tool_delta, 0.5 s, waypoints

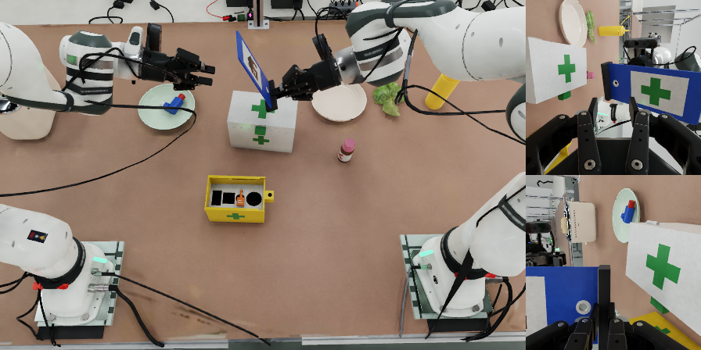R 38 807 647, -90 43 -10, 43 90 -1, 14. L -144 756 665, 96 27 1, 27 -96 0, 44. Camera 1070, 0 90 44, 100 0 0

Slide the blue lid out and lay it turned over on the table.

R499483489532506497486 L482496568473500499501
